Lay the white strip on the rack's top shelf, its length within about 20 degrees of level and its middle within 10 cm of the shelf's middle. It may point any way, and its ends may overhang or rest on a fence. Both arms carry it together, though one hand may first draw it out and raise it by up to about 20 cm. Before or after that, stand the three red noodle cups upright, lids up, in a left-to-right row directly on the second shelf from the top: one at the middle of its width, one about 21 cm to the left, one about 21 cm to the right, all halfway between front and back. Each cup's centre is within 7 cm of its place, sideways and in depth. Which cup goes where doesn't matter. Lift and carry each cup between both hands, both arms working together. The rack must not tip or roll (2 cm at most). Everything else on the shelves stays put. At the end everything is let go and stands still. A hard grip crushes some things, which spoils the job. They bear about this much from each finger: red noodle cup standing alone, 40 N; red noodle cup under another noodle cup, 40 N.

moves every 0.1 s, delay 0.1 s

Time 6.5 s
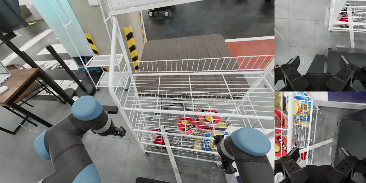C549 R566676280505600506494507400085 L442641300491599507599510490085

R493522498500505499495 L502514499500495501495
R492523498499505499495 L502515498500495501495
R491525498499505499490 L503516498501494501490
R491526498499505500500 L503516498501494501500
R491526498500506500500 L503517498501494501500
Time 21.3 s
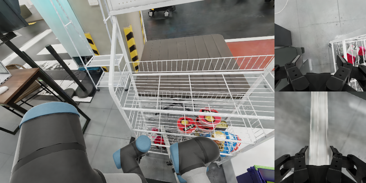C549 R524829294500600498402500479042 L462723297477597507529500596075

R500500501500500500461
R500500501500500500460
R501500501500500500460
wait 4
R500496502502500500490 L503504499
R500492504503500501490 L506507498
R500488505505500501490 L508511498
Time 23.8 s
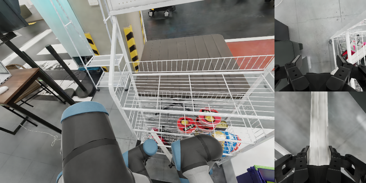C549 R525822294496600505419499441039 L470734295477597507529500596075

R509477495502480501490 L512519496
R509477493501481500490 L512518496
R509477492501483500490 L511517496
R509477491500484500490 L511517497
R509478491500486500490 L510516497
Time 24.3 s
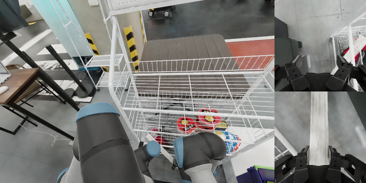C549 R527816291494600505433499426039 L473739294477597507529500596075

R508478490500487499490 L510516497
R507478490500488498490 L510516497
R506478489499489498490 L511516497501501500500
R506478489499489498490 L511516496
R506477489499489498490 L511516496
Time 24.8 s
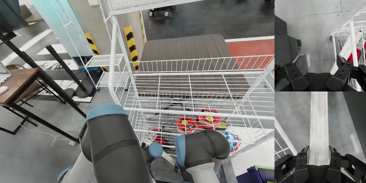C549 R530810288494600503443499418039 L476743294477597507529500596075

R506478489499489498490 L511516496
R505477488499490497490 L510516497
R504477489499490497490 L510515497
R503478489499491496490 L509514497
R502479490499492496490 L508513497
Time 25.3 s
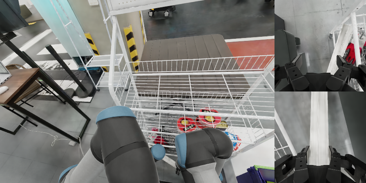C549 R531804284496600501453499412039 L479747293477597508530499596075

R501480490499493497490 L507512497
R501481491499493497490 L507512498
R501483492499494497490 L506511498
R501484493500494498490 L506510498
R501486494500495498490 L505509498
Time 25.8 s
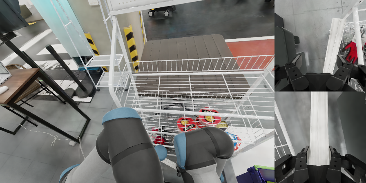C549 R531799280500600499459499409039 L481750293477597508530499596075

R500487495500495498490 L505508498
R500488496500496498490 L504508498
R500489496500496498490 L504507498
R500489497500497498490 L503507498
R500490497500497498490 L503506498
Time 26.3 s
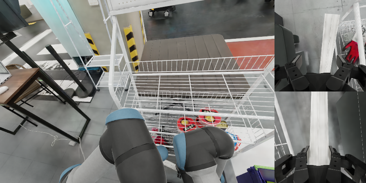C549 R532796279502600499463500407039 L482752292477597508530499595075

R500491497500497499490 L503506498
R500492498 L503505498
R500492498 L502505498
R500493498500498499490 L502504498
R499493499 L502504498
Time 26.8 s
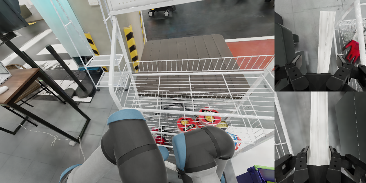C549 R532794277503600498466499406039 L483753292477597508530499595075

R499493499 L502504498
R499493499500498499490 L502504498
R500493499 L502504498
R500494499 L501504499
R500494499500498499490 L501504499
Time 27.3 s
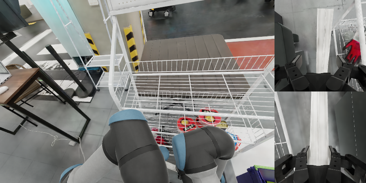C549 R531793277503600498467499406039 L483754292477597508530499595075

R500494499 L501503499
R500494499 L501503499
R500494499500498499490 L501503499
R500494499 L501503499
R500495500 L501502499
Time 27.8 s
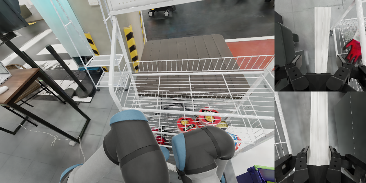C549 R531792276504600498468499405039 L484754292477597508530499595075

R500496500 L501502499
R500497501
R500497501
R500497501
R500498501
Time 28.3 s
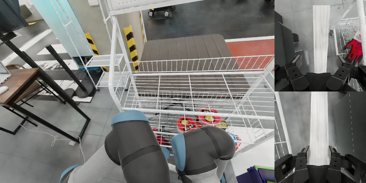C549 R531791276504600498469499405039 L484755291477597508530499595075

hold
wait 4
L498505501
L497511502
L495516503
L494521503
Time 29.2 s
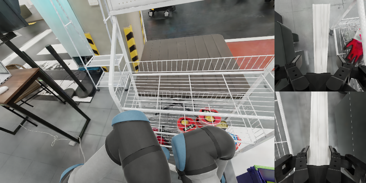C549 R531791276505600498469500405039 L484756292477597508530499595075

L494523504
L493524504
L493525504
L493525504
L494521504
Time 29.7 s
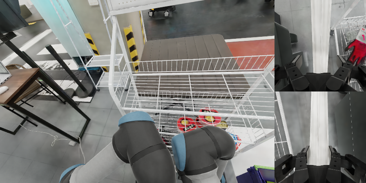C549 R531791276505600498469500405039 L482762292477597508530500595075

L495515503
L496510502
L497509502
L497510502
L496511502
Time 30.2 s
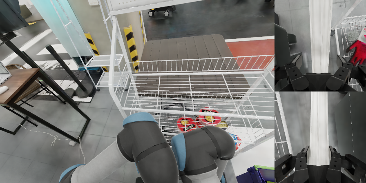C549 R531791276505600498469500405039 L481767293477597508530500595075

L496512502
L497510502499500500460
L497507502499500500460
L498505502500500500460
L498503501
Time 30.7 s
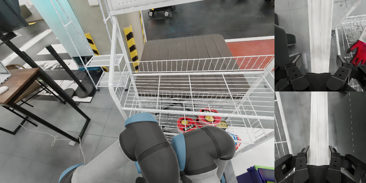C549 R531791276505600498469500405039 L481769293477597507530500595071

L498502501500500500460
L499501501500500500460
L499501500500500500461
L499501500500500500461
L499501500500500501461
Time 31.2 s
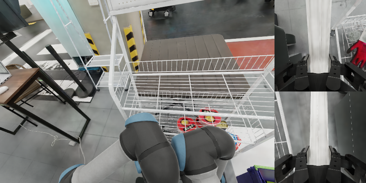C549 R531791276505600498469499405039 L480770293477597507530500595039

hold
hold
hold
hold
R500494500 L500494500
R501488500 L500488500500500499490
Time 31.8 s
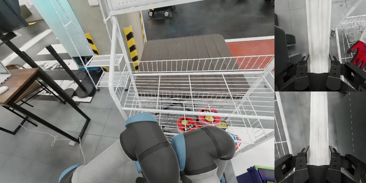C549 R531791276504600498469499405039 L480770293477597507530500595039

R502482500500500499490 L501483500
R502478500 L501479500
R503475500500499498490 L502477500
R503474500 L502476499499500498490
R503474500 L502475499
